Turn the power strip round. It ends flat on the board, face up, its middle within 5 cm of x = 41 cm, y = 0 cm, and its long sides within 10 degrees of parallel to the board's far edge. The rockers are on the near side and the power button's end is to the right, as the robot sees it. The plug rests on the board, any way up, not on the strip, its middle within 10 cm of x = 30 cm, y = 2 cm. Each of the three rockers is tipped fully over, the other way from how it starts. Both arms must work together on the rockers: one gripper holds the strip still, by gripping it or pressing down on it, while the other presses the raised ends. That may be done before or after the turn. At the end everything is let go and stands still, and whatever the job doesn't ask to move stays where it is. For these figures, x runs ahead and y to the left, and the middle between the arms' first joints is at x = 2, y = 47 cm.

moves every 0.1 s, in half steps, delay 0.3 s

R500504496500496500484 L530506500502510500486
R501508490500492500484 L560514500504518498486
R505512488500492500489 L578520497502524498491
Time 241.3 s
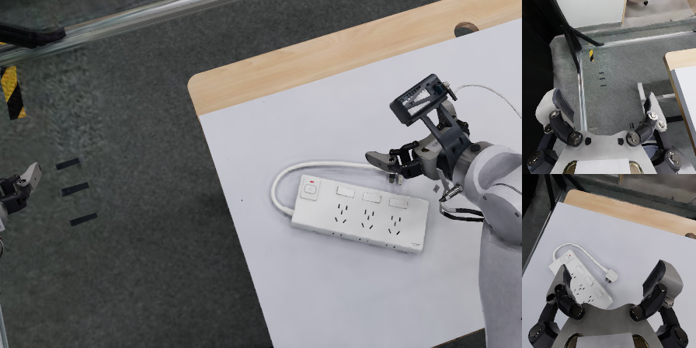C569 R550699347455562564581499558126e577692234 L405687325484557581598499519126e426679201

R507510492e536494492 L554514499502516498500
R505510492498494498483e542492493 L552512499502516498485
R503514486498492498484 L566514500502520498485
R503514486498492498490 L578518499504524498491
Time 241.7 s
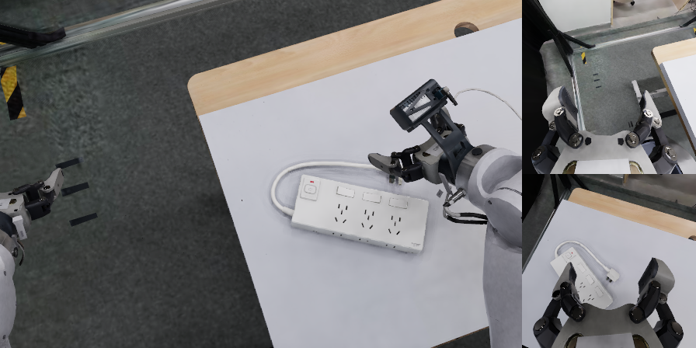C569 R550700345451561563579499562111e578692233 L415689325494555583600498508113e427679199

R505510490 L554514499502516498500
R507510492500494498483e532492494 L552516497502514498485
R505512488500492500483e538488492 L566514498504520498485
R505516486498490498489 L580520497502524498491
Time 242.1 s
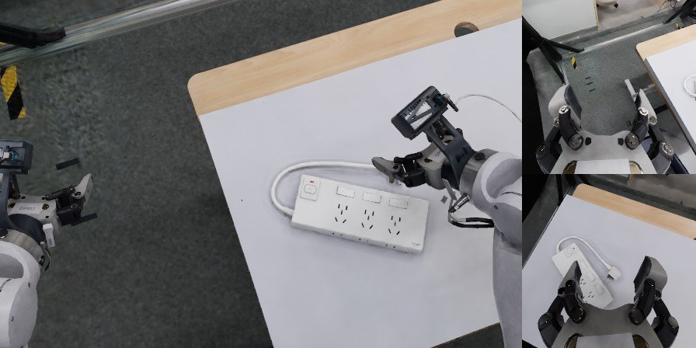C569 R550702343449561560575499566095e584691231 L427692325506553585600497495099e428680197

R503512490498494498500 L552516499500516498500
R503510492498494500484 L554516499502516498486
R503510490500492500484 L566516498504520498486
R507512488500492498490e534488494 L578522497502524498491
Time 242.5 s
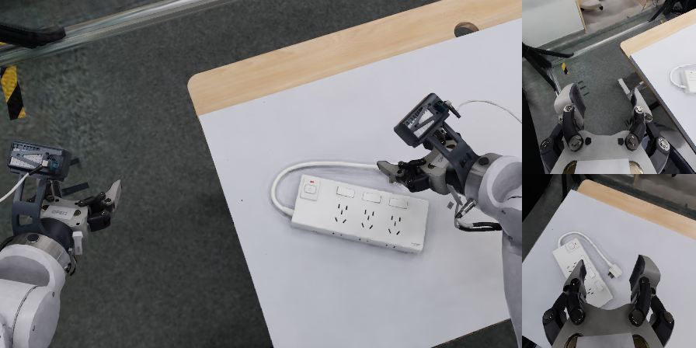C569 R550703341445561557572499570079e589689230 L439694325517551584598496482085e429680196

R505510492e534486494 L552516497500516498500
R505512490498494498483 L552512499502516498485
R501512486498492500483 L566512500504520498485
R505514486498492500489 L578518499504522498491
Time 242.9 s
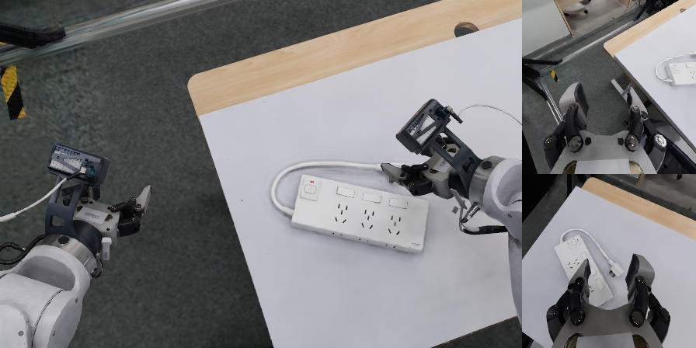C569 R551704339443561554568499573064e592688229 L451697325529550582595496469071e430681196

R505510492e528486496 L552514499502516500500
R506510494500494498485e534482498 L552514499502516500485
R503512488500490498485 L564514500504520498485
R503514484498490500491 L576518497502524498491
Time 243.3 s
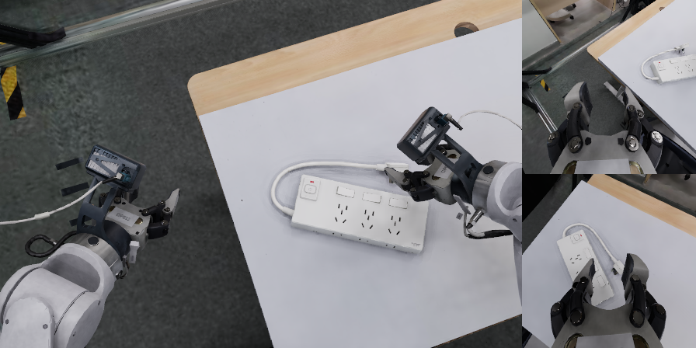C569 R551706337440561551564500576047e596687229 L463700324540547579590496457057e431681197

R505510490 L550514499500516500500
R505510492500496498485e532480498 L550512501502514500485
R503512490500492498485e540476499 L564514500504520498486
R505518484498490498491 L578518497504524498491
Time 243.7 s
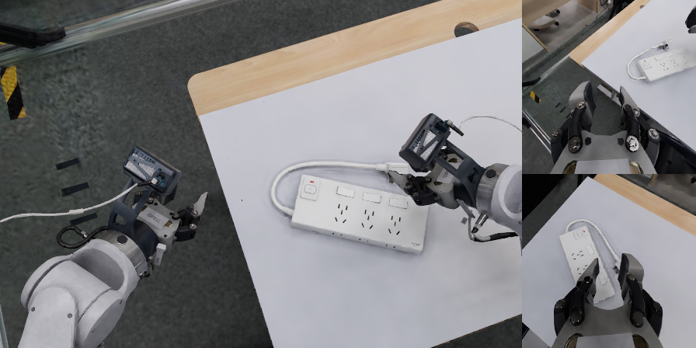C569 R551707335437561547560500580033e600684228 L475703324550545574584496446042e432681200

R503514490498494500500 L550514499502514500500
R503512490498494500489e528480500 L552514497502516500485
R503512488500492500489e536474502 L564516498502520498486
R507518486498490498493 L576518497502524498491
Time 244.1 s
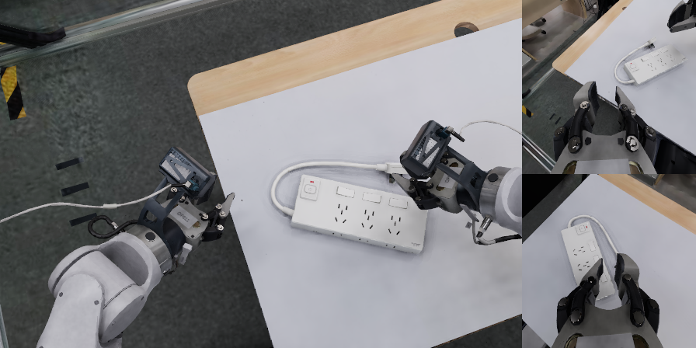C569 R551709333435561544556499583019e606681228 L487705324560543568576496435029e434681205

R505514488498494498500 L552512499502516500500
R503512492498494498492 L550514499502516500492
R503514488500492498492e532472504 L562518498504520498492
R503516488500492500500e540466505 L572522497502522498500
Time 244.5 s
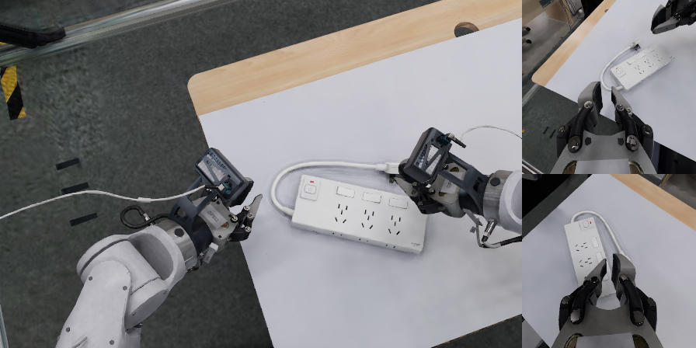C569 R551711331432561541551500586007e610677228 L498708324568541560567497426015e436680210

R505520486498494498500 L550518497500514500500
R503518488498494498500 L540516499502512500496
R503514492e525476508 L536518498502512500500
R504514494498496498500e531468510 L534520498500512500500
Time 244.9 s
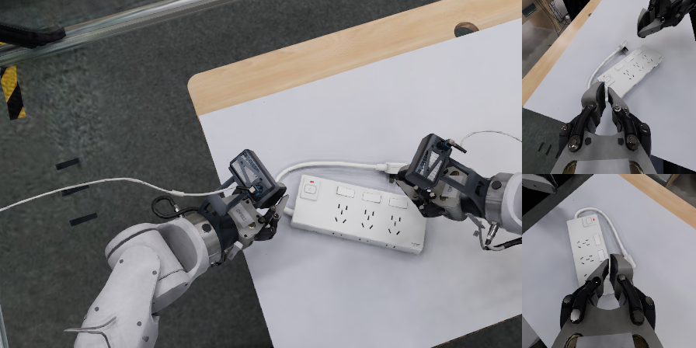C569 R552713329430561538547500588000e615673229 L510711324576539552557498418003e439678216

R505516492498496496500 L528516498500510500500e498488526
R502512494498496500500 L522512499502506500500e495488522
R502508494e521476509 L518510499502506502500
R502506498e525470510 L514512497
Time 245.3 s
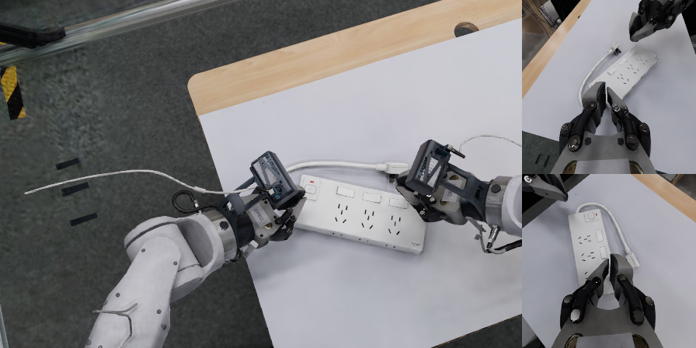C569 R552715328429561535545500590000e619670230 L517714324580538546551498414000e441677220

R504510494 L514506499500504500500
R503510492498498498500 L514506499500504500500
R504508496e517478509 L514506499500506500500
R502506498e519472513 L514506497
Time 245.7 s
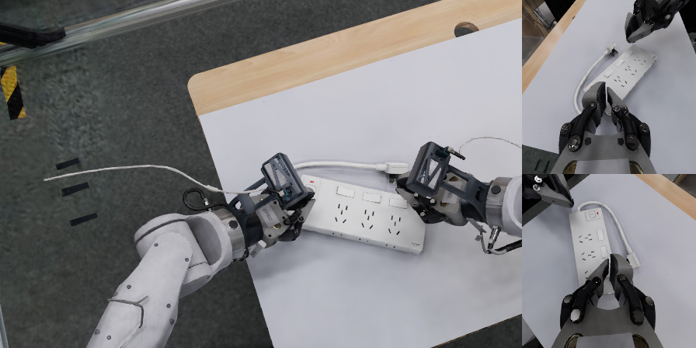C569 R552716328429561534543500590000e622666232 L520716323581538544548499412000e441675224

R504506496 L508504499
R502506496 L504502500e492496507
Le490496507
hold
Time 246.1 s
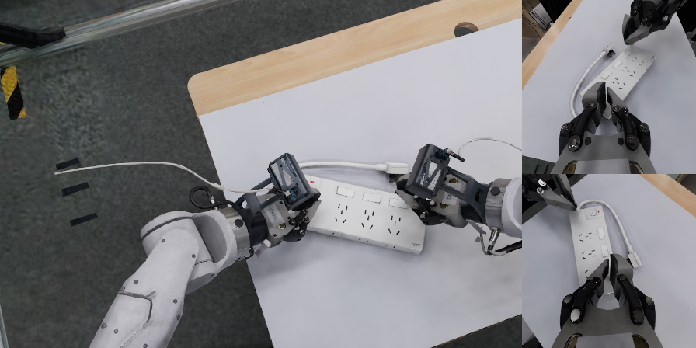C569 R552716327429561534543500590000e624663233 L522717323583538542546499411000e442675225

hold
hold
R502502500502498500500 L498506500
R502504500 L498512500
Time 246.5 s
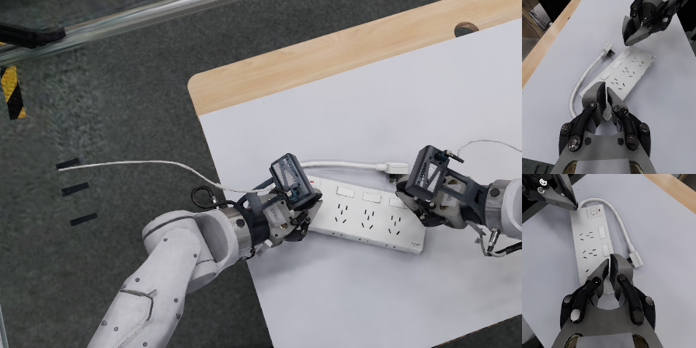C569 R552717327429562533543501590000e624663233 L523717323583538542545499411000e441674226

L498512500
Re515478511 L500512500
Re517474513 L502510500
R502504496 L502510500
R500504496 L502510500
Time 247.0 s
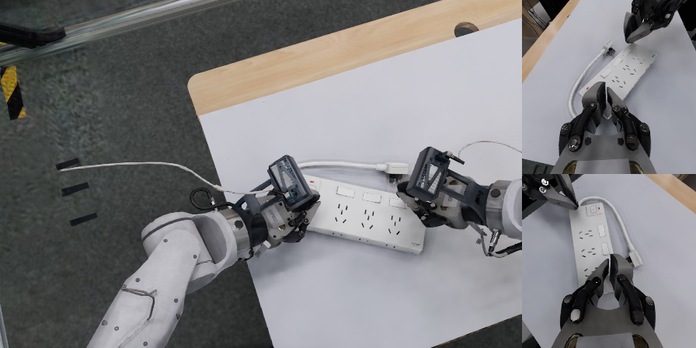C569 R552717327429562533542500591000e624663233 L522719323583538542546499411000e441674226

R500500498 L502512500
Re509484509 L502510500
Re511480511 L502512500e495494508
R500502496 L500516498e495494508
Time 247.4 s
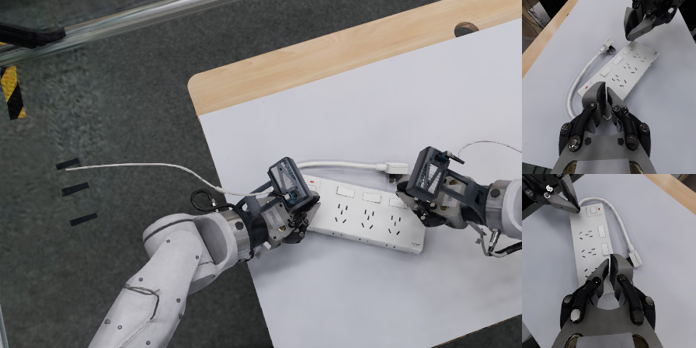C569 R552717327428561533542500591000e626659235 L522721323583537542546499411000e441674227

R500502496 L498518496
R500500500 L500500500500500500500
hold
hold
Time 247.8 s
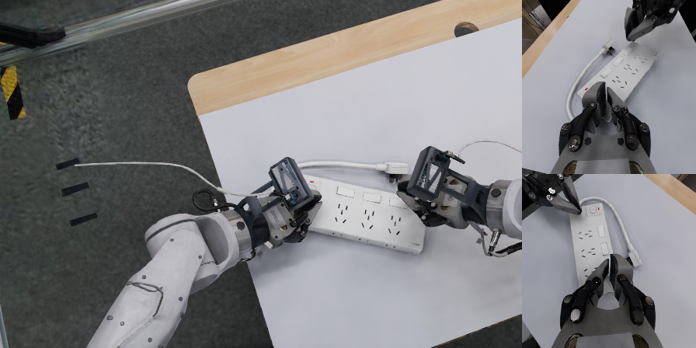C569 R552717327429561533542500591000e628657236 L523721324583536542545499411000e441673228

hold
hold
R498502500 L498510498
R496504498 L498516494
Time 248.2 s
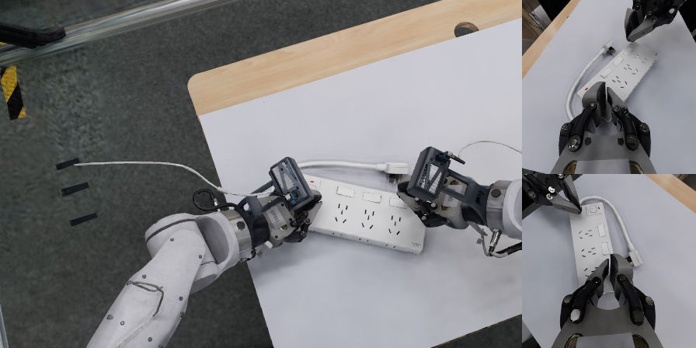C569 R553717327429562533542500591000e628657236 L523721324583536542545499411000e441673229

R498510498 L498516494
R498514500 L498516494
R500518500 L498516494
R500520500e501498508 L498516494
R500518500e503496508 L498516494
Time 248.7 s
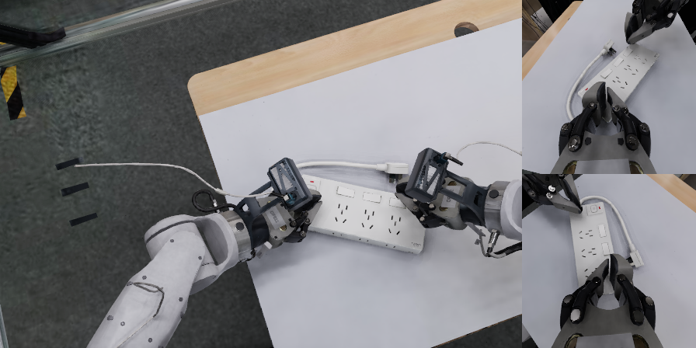C569 R552718327428561533542500591000e627657236 L523721324584534543546499411000e441673229

R500518500 L498516494
R502496500 L498516494
R502476496 L498516494
R480472501 L498516494
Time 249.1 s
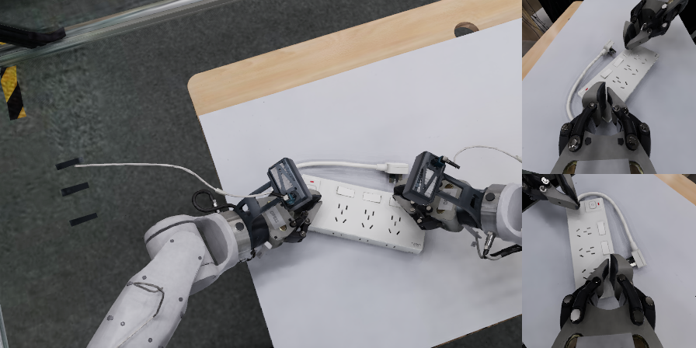C569 R552721327428561533542500591000e627657237 L523721324584534543546499411000e441673229

R456480509 L498516494
R445494510 L498516494
R443502512 L498516494
R464516506 L498516494
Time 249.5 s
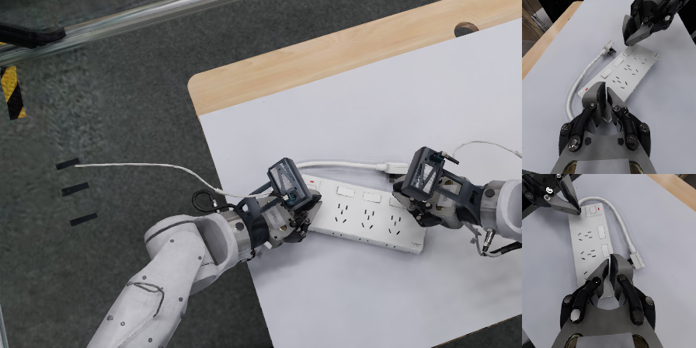C569 R550718328429562533543500591000e628656238 L523721324584534543546499411000e441673229

R484524503 L498516494
R498524500 L498516494
R498518498 L498516494
R500494498 L498516494
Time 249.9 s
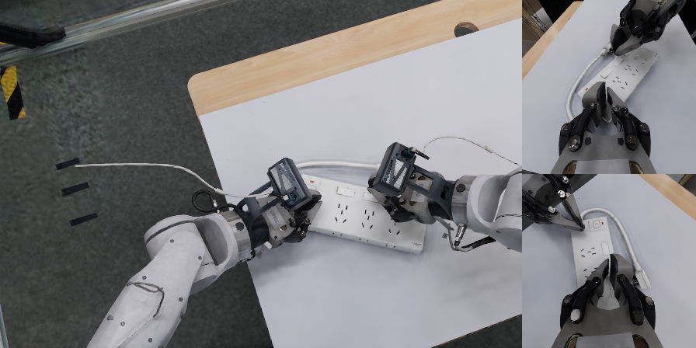C569 R542720329428562533542499591000e625660242 L523721324584534543546499411000e441673229

R500474496 L498516494
R470472504 L498516494e492496505
R443482512 L498516494e492496505
R445488510 L495516492
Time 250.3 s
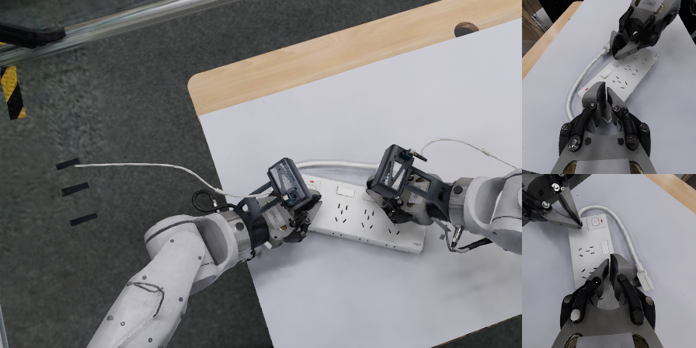C569 R541721329428561533542500591000e624661243 L523721324584534543546499411000e441673229

R443494512 L496516494
R435504514 L496516494
R446502509 L496516494
R476510506 L496516494
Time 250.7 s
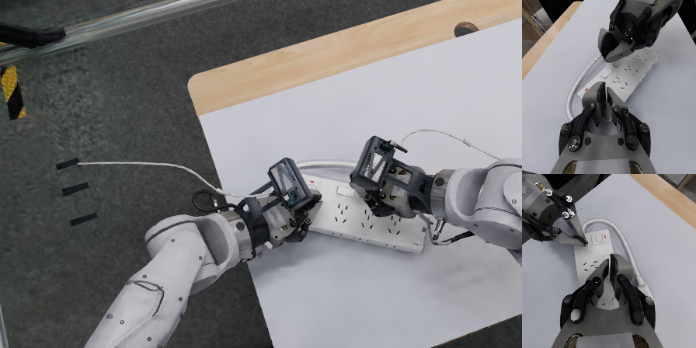C569 R533718331429562533542500591000e621664246 L523721324584534543546499411000e440672229

R496524504 L496516494
R498526498 L496516494
R498518498 L496516494
R498494498 L496516494
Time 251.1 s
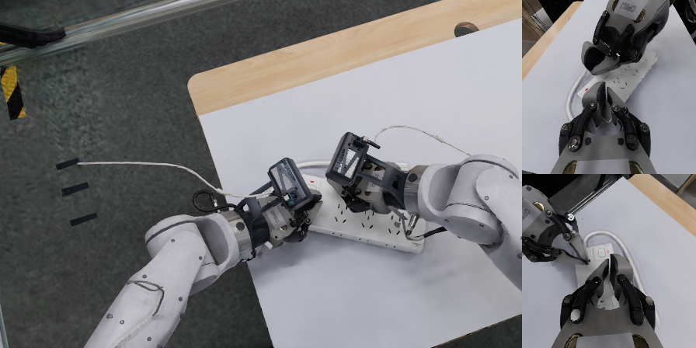C569 R526720333428561533542499591000e616669248 L523721324584534543546499411000e440672229

R500476498e502500496 L496516494
R525470488499494492540e520480497 L496516494
R545476481499488488540 L496516494
R549488483501486486535 L496516494
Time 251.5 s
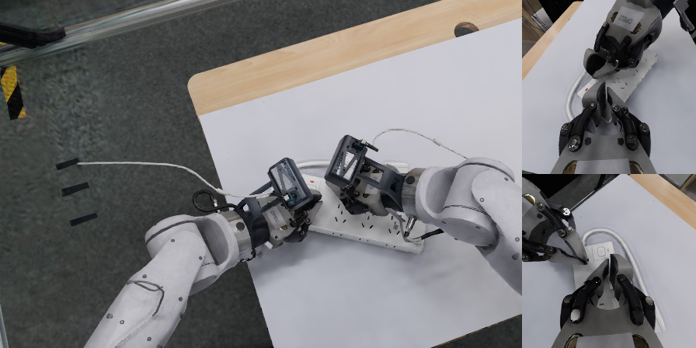C569 R525721333428562533542500591000e616669248 L523721324584534543546499411000e440672229

R537494480501488488540 L496516494
R527498476499488490540 L496516494
R521500477499490490531 L496516494
R517500485499492492513 L496516494
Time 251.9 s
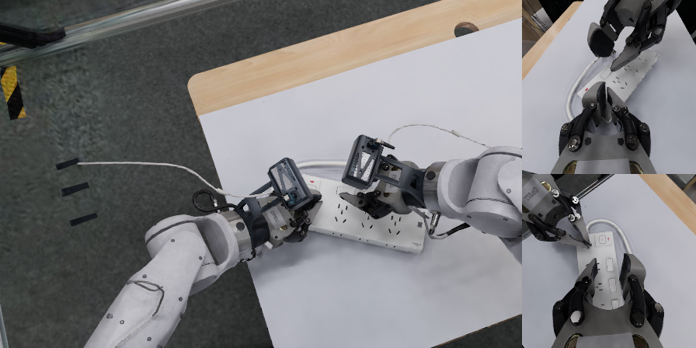C569 R533717330431567528535497594045e621663248 L523721324584534543546499411000e440672229

R511500483500492494536 L496516494
R509502485500494494533 L496516494
R505504486500494494522 L496516494
R505502486500494494505 L496516494
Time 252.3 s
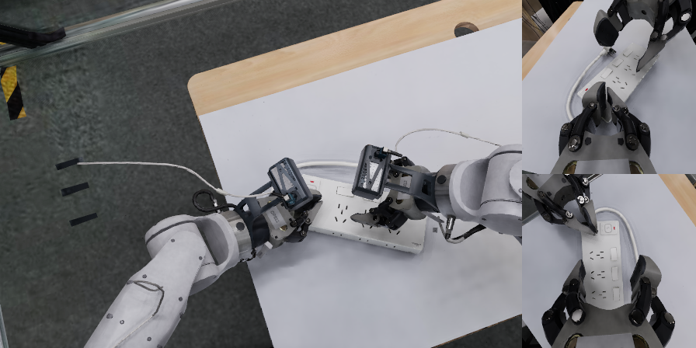C569 R537717326433571523528496596087e624659248 L523721324584534543546499411000e440672229

R505502484500494494500 L496516494
R505502486500494496500 L496516494
R501502492 L496516494
L496516494
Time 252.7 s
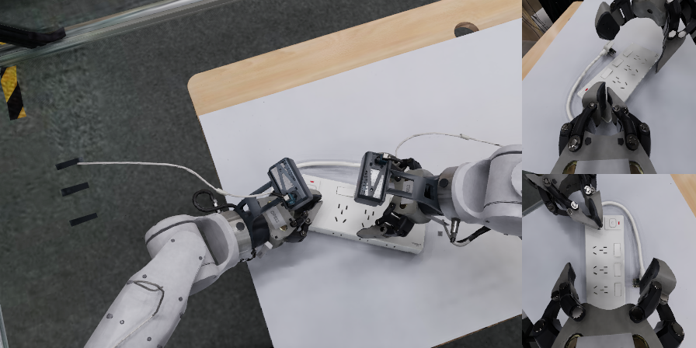C569 R538717324435573520524495597114e625657249 L523721324584534543546499411000e440672229

L496516494
L496516494
L496516494
L496516494
L496516494
L496516494
R492516501 L492488493
R484530501498502500500 L488462493
R482536503 L482446493
R488536507 L480442495
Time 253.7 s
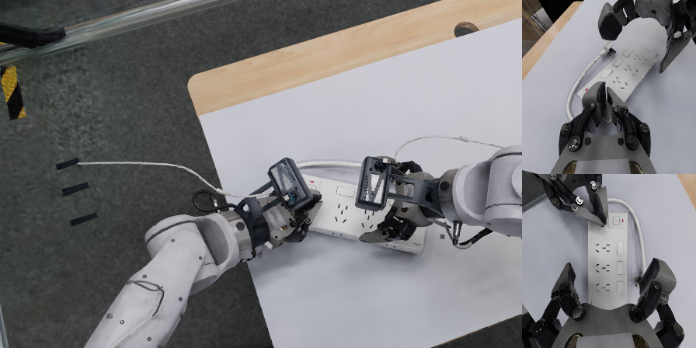C569 R539718323436574519522494597114e625656249 L523721324583535542546499411000e440672229

R492534505 L469454492
R494534504 L468456494
R498524504 L468458494
R500512502 L474462494
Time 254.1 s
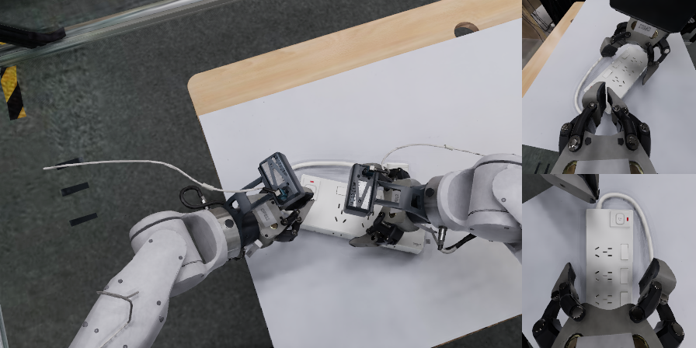C569 R536725323436575519522495597114e622662249 L518713322583537542546499411000e434673225

R500506504 L480472495
R500504504500500500493 L492484499e482494501
R500500504500500500493e502492506 L498494500e488494505
R500498504500502500486e504492506
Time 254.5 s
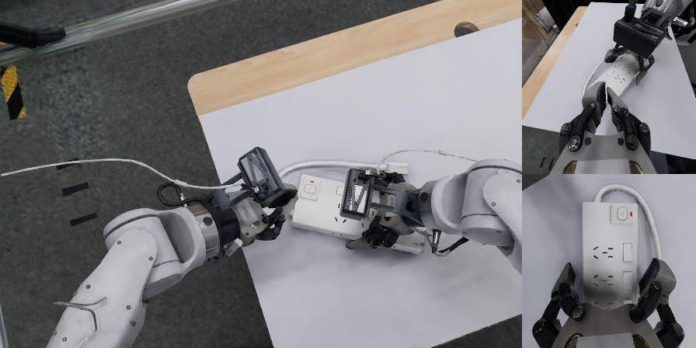C569 R535729323436575519523495597114e620664248 L512706321583537542546499411000e429673223

R504500504500500500486 L504498500
R502500500500500500486 L502496500
R502502500500500500486 L502496500
R504502500500500498486 L502496500
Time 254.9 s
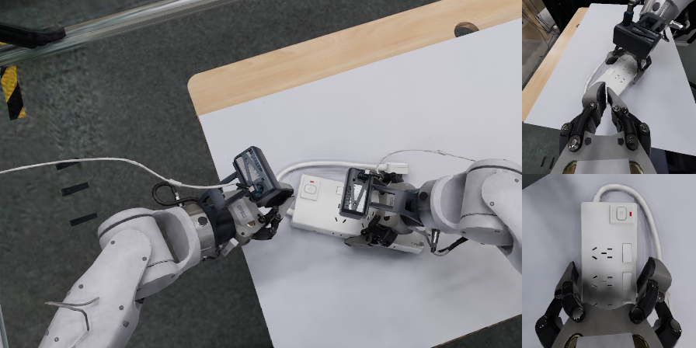C569 R535729323436574519523495597102e620664249 L511705321583536542546499411000e427672223

R504502500500500498493
R504502502500500498493
R504492502500500500493
R502484502
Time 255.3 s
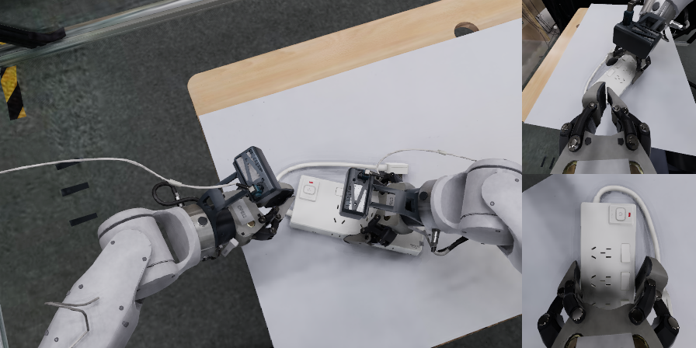C569 R535729323435574519523495597097e621663249 L511705321583536542546499411000e427672223

R502478502
R500478504
R500482504
R500482504
